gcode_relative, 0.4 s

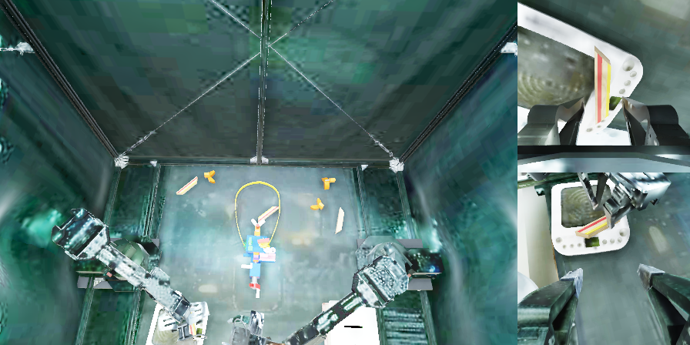R -233 86 136, 19 80 -57, 97 -23 1, 51. L -202 221 73, -24 -8 -97, 30 -96 1, 40. Camera -226 20 1231, 44 -2 -90, 1 -100 2

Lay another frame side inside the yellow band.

T1 G91 G1 X0.0 Y0.0 Z0.0 A0.0 B0.0 C0.0 S51.9
T2 G91 G1 X-0.4 Y0.8 Z-11.2 A0.0 B0.0 C0.0 S40.0
